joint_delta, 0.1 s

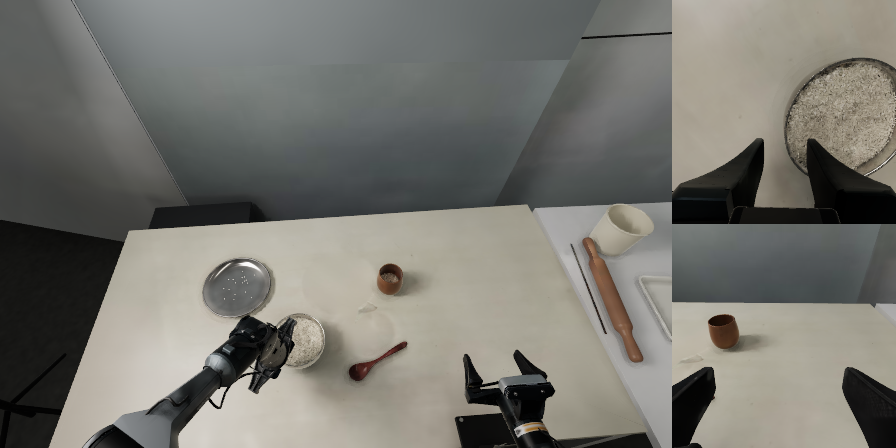R joints 3 0 -1 1 23 2, 175 -290 171, 96 2 -27, 1 -100 -2, 100. L joints -24 84 -48 0 50 -90, 232 161 88, 13 -6 -99, 84 -51 15, 33. Camera -45 33 914, 63 -2 -78, -6 -100 -2

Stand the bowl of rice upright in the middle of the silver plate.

L506569500497462502501
